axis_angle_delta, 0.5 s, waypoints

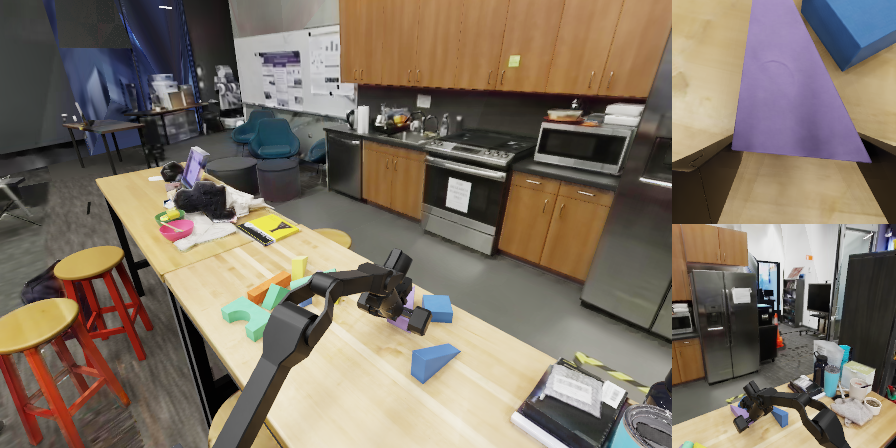R 597 -60 29, 52 -5 -85, -10 -100 0, 70. Camera -104 -313 665, 77 48 -43, 52 -86 -3

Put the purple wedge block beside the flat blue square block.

position: 0.2 0.1 -0.7; rotation: -0.12 0.03 -0.99 0.4; gripper: 8.6
